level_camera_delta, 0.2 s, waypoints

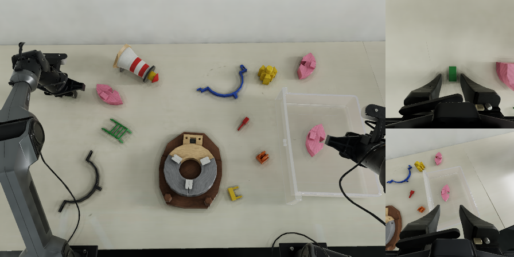R 366 603 239, 18 83 53, 95 0 -31, 42. L -415 820 506, 1 98 18, 100 0 -7, 39. Camera 834, 0 91 42, 100 0 0

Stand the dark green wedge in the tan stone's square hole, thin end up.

R500500500500500500501 L503499501500501500496
